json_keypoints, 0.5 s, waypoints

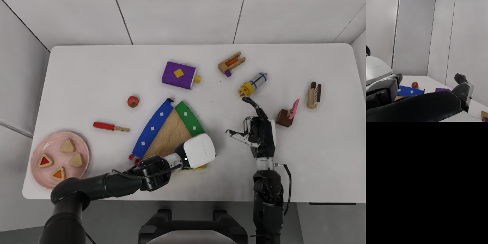R 397 -149 150, 42 86 28, 88 -46 11, 96, tips -15 93 172, -13 213 166, -14 119 104, -35 126 109, -55 129 106. L 310 -33 24, 24 7 -97, 25 -97 -1, 38, tips 3 120 175, 1 181 172, 10 120 106, 31 124 110, 49 127 105. Camera 150 -7 849, 32 2 -95, -2 -100 -3
{"right": {"points": [346.5, -252.9, 116.3, 345.6, -122.4, 143.5, 447.7, -175.9, 156.3], "thumb": [-15.3, 93.2, 172.2], "index": [-13.2, 212.6, 165.5], "middle": [-13.7, 119.1, 104.2], "ring": [-34.7, 125.6, 109.1], "little": [-54.6, 129.3, 106.5]}, "left": {"points": [281.0, -41.2, 140.3, 317.7, -60.9, 24.1, 303.0, -4.5, 24.5], "thumb": [3.2, 120.3, 175.2], "index": [1.1, 181.1, 171.8], "middle": [10.4, 120.4, 106.5], "ring": [30.7, 123.8, 110.2], "little": [48.7, 127.5, 104.9]}}

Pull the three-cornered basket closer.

{"right": {"points": [346.5, -252.9, 116.4, 345.5, -122.4, 143.6, 447.7, -175.9, 156.5]}, "left": {"points": [280.6, -38.7, 159.6, 319.9, -63.5, 44.2, 303.0, -0.1, 43.4], "thumb": [3.2, 121.1, 175.1], "index": [1.1, 181.2, 171.8]}}
